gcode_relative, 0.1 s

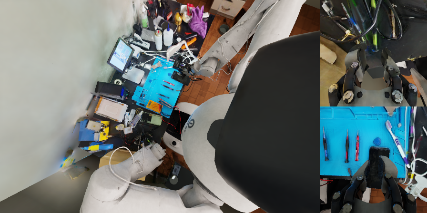R 263 -331 117, 58 5 -81, 9 -100 0, 17. L 223 234 35, 19 7 -98, -39 -91 -14, 28. Camera 236 33 895, 5 -10 -99, -90 -44 0

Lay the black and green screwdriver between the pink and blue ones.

T1 G91 G1 X0.0 Y0.0 Z0.0 A0.0 B0.0 C0.0 S17.2
T2 G91 G1 X0.4 Y0.4 Z-2.2 A0.0 B0.0 C0.0 S28.9
